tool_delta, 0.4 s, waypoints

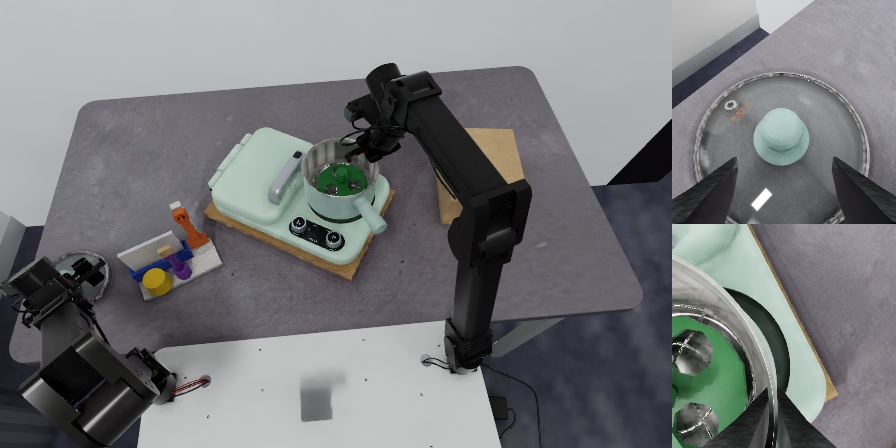R 64 680 558, -25 94 24, 82 7 57, 4. L -583 791 312, -56 66 50, 67 0 75, 58. Camera 865, -1 87 50, 100 1 0

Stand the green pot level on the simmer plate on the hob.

R508504500498504499496 L500500500500500500501
